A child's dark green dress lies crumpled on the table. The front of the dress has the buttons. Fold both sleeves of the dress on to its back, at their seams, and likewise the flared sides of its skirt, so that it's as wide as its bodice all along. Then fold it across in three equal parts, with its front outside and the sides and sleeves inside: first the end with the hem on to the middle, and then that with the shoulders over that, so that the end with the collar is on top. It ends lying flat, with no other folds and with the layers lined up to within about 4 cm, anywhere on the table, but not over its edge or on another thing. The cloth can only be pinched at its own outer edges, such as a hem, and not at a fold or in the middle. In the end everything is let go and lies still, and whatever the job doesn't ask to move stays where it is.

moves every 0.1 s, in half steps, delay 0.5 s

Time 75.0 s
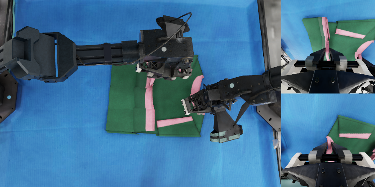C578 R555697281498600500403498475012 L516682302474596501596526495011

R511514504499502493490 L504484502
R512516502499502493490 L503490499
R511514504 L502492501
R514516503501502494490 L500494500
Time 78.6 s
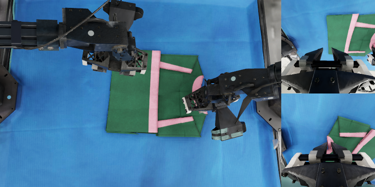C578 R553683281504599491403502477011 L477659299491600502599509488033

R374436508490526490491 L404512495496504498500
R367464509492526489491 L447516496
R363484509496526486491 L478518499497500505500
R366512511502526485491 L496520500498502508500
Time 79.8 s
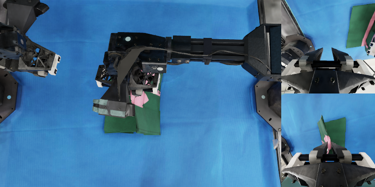C578 R497671284519596478404523517010 L441656297503600500598497481033

R493482501
R493482501
R493482501
R496486500
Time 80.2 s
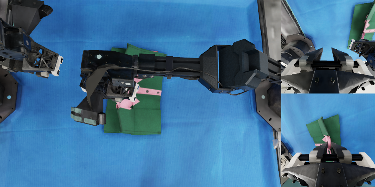C578 R491680283527595483407530522010 L441657297501600499598499481033

R497488501
R497488501
R497490501
R497488501
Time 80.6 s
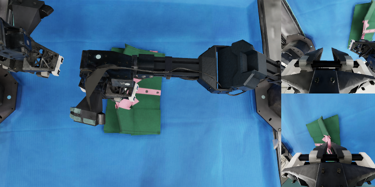C578 R491680283526595483407529522010 L441657297501600499598499481033

R498492499
R499494502
R500494500
R499496502
R499496502
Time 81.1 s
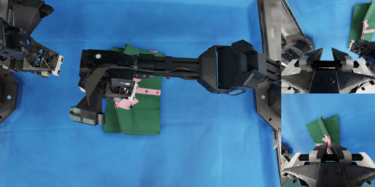C578 R490679283525595483407529522010 L442657297501600499598499481033

hold
hold
hold
hold
hold
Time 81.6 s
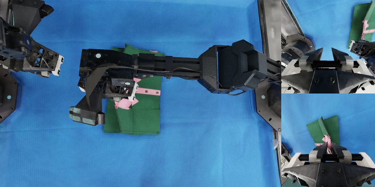C578 R490679283525595482407528522010 L442657297501600499598499481033

R501498498500500500525
R500498500500500500525
R502500501500500500519
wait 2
R503506499
R503506499
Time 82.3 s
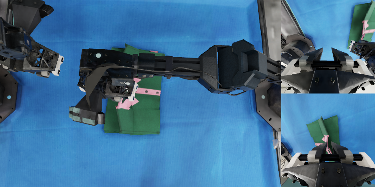C578 R490678283525595482407528522032 L442657297501600499598499481033

R509476500
R515448506502502501500
R538444505504502505500
R557458504505502507500
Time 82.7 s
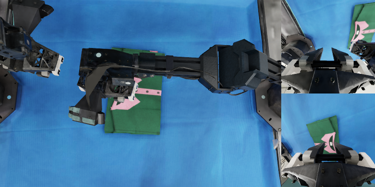C578 R490678283524595482406528522034 L442657297501600499598499481033

R569474504505502507500
R572480501506500506500
R604476502508500507500
R632472502509502509500
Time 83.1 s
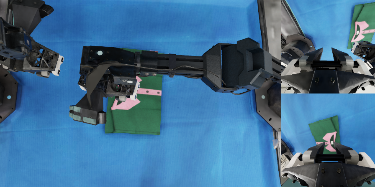C578 R493672283524596483407528523034 L442657297501600499598499481033

R651468499511502513500
R657476497512500511500
R659486497512500511500
R659494497511502509500
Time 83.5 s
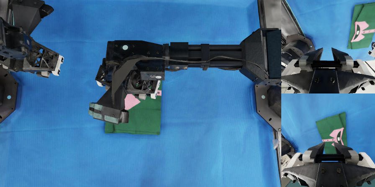C578 R507666284519597486406522526034 L442657297501600499598499481033

R654500498511502509500
R651506499512502507500
R625510501510500503500
R600512500508500502500
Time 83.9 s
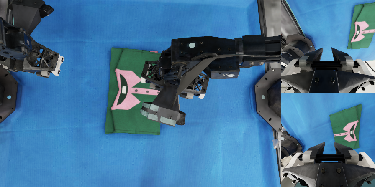C578 R538658284507599492405509528034 L442657297501600499598499481033

R556514501505500496500
R522516501504500493500
R504520500503500490500
R502520501503500490500
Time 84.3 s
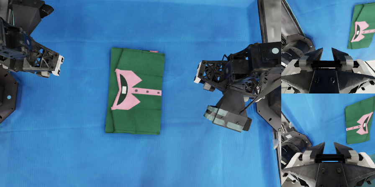C578 R563655283499600497405499530034 L442657297501600499598499481033

R500520500502500492500
R500518500500500491500
R499514502502498492500
R498510499
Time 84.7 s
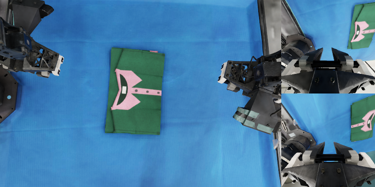C578 R568655283497600499405497531034 L442657297501600499598499481033

R498504499
hold
hold
hold
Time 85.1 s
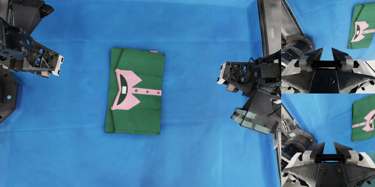C578 R568657283500600499405500531034 L442657297501600499598499481033

hold
hold
hold
hold
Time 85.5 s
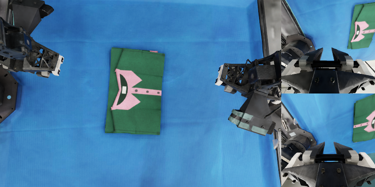C578 R568657283501600500405501530034 L442657297501600499598499481033

hold
hold
hold
hold
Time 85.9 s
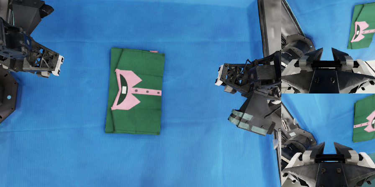C578 R568657283501600500405501530034 L442657297501600499598499481033

hold
hold
hold
hold
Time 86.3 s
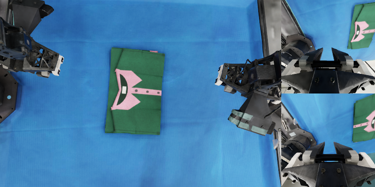C578 R568657283501600500405501530034 L442657297501600499598499481033

done
